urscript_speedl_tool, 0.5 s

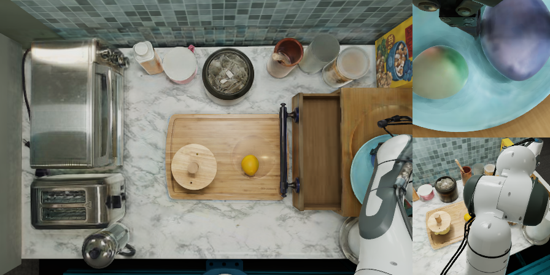R 490 906 -27, 0 100 1, -85 -1 53, 67. Camera 1051, -4 100 4, 100 4 0

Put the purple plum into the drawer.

speedl(in_tool([0.000, 0.000, 0.000, 0.00, 0.00, 0.00]), a=5)
rq_move(173)
